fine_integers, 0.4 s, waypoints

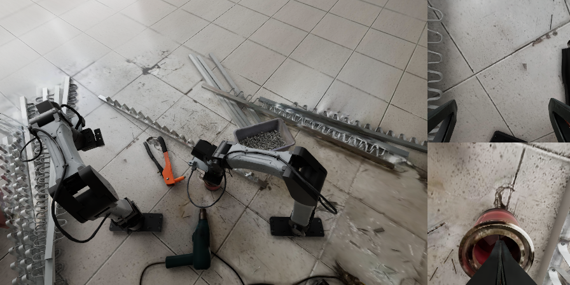R 174 19 65, 7 16 -98, 94 -35 1, 0. L 225 480 192, 21 10 -97, 43 -90 0, 97. Camera -154 0 911, 50 2 -87, 3 -100 0
17380,1886,6473,-24906,-17388,-2239,46,22488,47984,19235,-29901,-6779,-3578,9731

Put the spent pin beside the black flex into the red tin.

17009,1525,6911,-24954,-17446,-1885,2140,22488,47984,19235,-29914,-6757,-3580,9819
